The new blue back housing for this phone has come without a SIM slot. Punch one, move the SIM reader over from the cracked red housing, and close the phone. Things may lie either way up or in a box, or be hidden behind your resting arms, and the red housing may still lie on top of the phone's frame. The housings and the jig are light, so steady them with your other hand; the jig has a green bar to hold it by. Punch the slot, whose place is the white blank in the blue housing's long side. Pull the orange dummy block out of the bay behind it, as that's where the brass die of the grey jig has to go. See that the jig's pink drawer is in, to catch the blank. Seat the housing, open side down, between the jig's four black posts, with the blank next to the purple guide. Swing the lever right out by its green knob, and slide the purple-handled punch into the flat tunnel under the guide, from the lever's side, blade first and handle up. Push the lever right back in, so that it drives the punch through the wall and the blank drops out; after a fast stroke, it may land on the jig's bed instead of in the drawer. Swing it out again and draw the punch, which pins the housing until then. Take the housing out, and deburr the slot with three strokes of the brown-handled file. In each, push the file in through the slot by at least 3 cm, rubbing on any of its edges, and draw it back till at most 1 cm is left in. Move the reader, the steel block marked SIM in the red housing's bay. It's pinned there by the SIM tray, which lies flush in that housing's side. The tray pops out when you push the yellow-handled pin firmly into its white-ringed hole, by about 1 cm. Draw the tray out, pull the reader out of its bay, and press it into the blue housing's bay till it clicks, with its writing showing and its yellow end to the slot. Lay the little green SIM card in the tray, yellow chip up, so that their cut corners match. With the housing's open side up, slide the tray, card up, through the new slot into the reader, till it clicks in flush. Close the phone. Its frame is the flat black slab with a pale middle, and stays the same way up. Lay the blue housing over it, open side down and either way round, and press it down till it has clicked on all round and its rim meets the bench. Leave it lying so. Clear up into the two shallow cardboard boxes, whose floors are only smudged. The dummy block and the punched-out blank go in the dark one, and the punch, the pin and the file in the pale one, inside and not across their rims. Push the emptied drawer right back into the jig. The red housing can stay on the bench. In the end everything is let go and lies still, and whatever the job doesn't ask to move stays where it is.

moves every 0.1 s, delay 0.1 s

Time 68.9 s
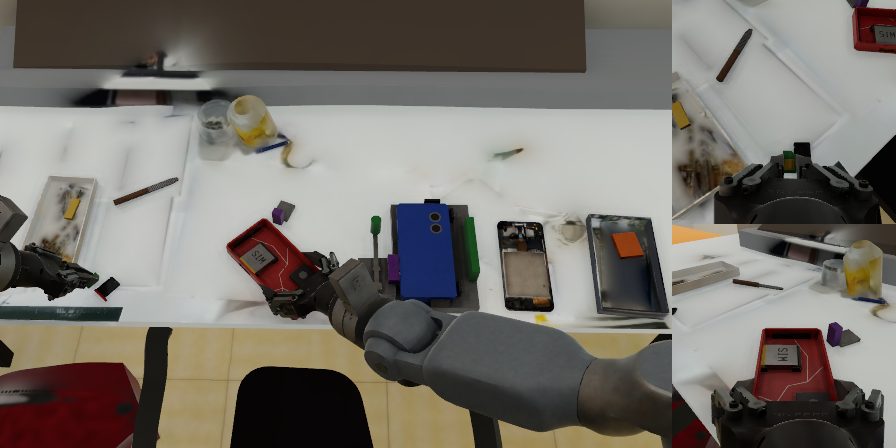C558 R471742384443553563574501567084e578654294 L402738377533587537574501432014e374651261

L511506499
L505505499
L501504499
L501504500
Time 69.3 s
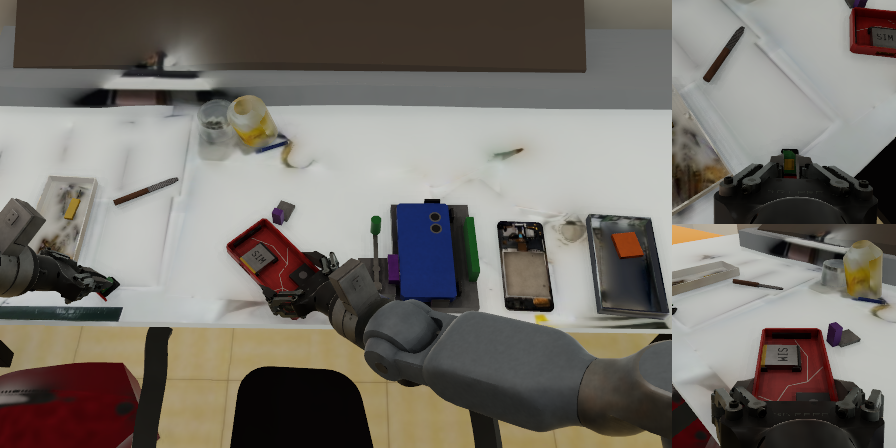C558 R471742384443553563574501567084e578654294 L406740377533587537575500434014e375653261

L502503500e499495502
L501502500e498495502
L498500500
L497499500
